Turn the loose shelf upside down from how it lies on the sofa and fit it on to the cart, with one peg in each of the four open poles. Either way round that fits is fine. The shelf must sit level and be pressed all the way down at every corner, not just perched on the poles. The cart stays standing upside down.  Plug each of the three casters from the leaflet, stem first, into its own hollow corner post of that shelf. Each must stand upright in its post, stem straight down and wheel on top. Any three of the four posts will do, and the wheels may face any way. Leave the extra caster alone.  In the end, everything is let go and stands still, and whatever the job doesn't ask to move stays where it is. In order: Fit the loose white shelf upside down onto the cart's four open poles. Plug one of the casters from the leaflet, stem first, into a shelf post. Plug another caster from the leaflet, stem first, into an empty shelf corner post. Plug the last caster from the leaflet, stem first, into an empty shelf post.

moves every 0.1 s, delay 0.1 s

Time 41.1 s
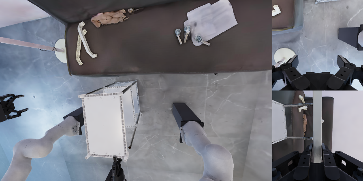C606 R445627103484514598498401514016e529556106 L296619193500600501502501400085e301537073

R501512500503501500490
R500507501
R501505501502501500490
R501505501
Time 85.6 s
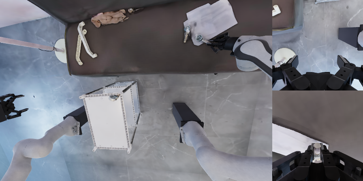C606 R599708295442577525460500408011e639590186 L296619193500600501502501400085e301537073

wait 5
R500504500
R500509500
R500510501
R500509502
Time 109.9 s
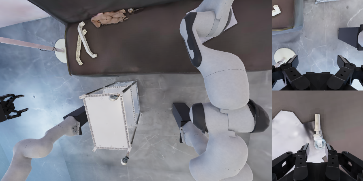C606 R564699318500600499402500518036e569597205 L296619193500600501502501400085e301537073

R497528491
R496528492
R497522495
R499519498
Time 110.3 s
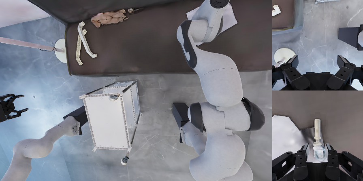C606 R563710314500600499402501518036e568599205 L296619193500600501502501400085e301537073

R499515501
R499513502
R499508502
R499505501
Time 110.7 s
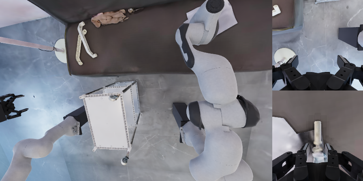C606 R563715313501600499402501518036e568602206 L296619193500600501502501400085e301537073

R499502501501500500464
R499502501501500500464
R500502501500500500469
R500501500500500500478
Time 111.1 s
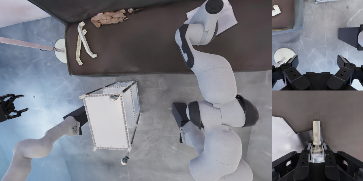C606 R563715314500600500402501518021e568603206 L296619193500600501502501400085e301537073

R500501500500500500479
R500501500500500500479
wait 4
R500493500
R500486500
R499469500
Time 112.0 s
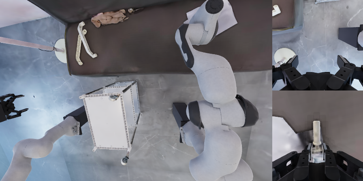C606 R563714314501600500402501518021e568600205 L296619193500600501502501400085e301537073

R499457499
R500447498499495500490
R501444497498491499490
R498445486497487498490
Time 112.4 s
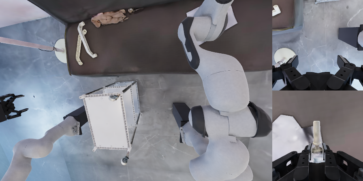C606 R563694314501600499401501511021e567587202 L296619193500600501502501400085e301537073

R494447475496483497490
R490455462496482496490
R490460458496482496490
R491462456496481496490
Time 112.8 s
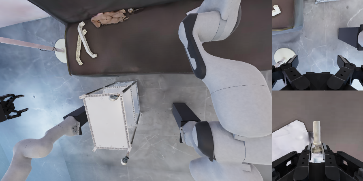C606 R559674302506600494401506485021e565569193 L296619193500600501502501400085e301537073

R491461456497481497490
R491460456497482497490
R491461456496482497490
R491461457496482496490
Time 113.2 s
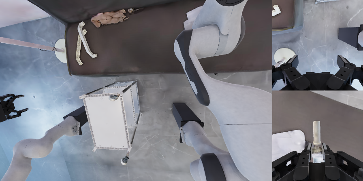C606 R555660287512599492408508461021e565553181 L296619193500600501502501400085e301537073

R490461457497482497490
R490460456497481497490
R491461456496481497490
R491461458496482496490
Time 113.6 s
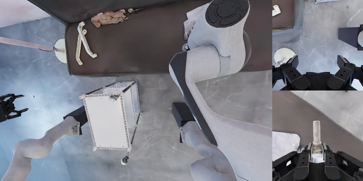C606 R551642267519598491425509434021e569539164 L296619193500600501502501400085e301537073

R490461458497482496490
R490461457497481496490
R491460457497481497490
R492461458497482497490
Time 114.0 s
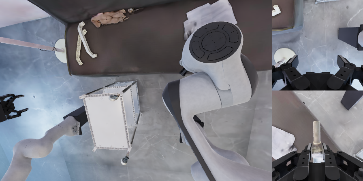C606 R546626250526596493447508416021e576532149 L296619193500600501502501400085e301537073

R492461459497482496490
R491461458497481496490
R490461458497481496490
R491461458497482497490
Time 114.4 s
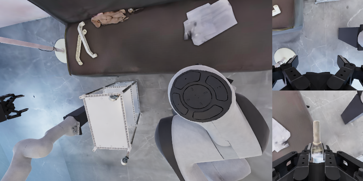C606 R541610233532595496472506404021e584529136 L296619193500600501502501400085e301537073

R492461458496482496490
R492461459497482496490
R492461459497482496490
R491460459497482497490
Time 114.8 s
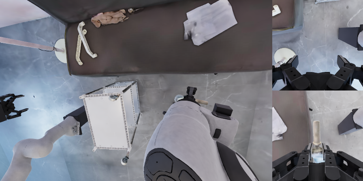C606 R537594215537593501500501400021e591528126 L296619193500600501502501400085e301537073

R492460460497482496490
R491460460497481496490
R491461459497481496490
R496476477489469496490
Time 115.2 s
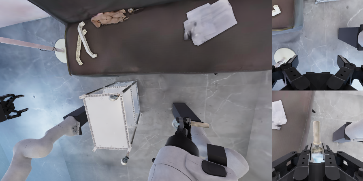C606 R532578198540591507527495404021e596529120 L296619193500600501502501400085e301537073

R501492494481455496490
R505503507478452496490
R503500503479451496490
R501496499480451496490
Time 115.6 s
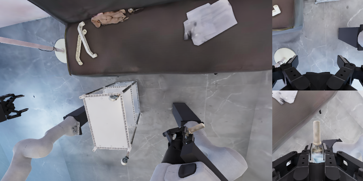C606 R532576197541591507581468451021e599529121 L296619193500600501502501400085e301537073

R503497499479451496490
R504498501478452496490
R504498501479451496490
R502497500489472498490
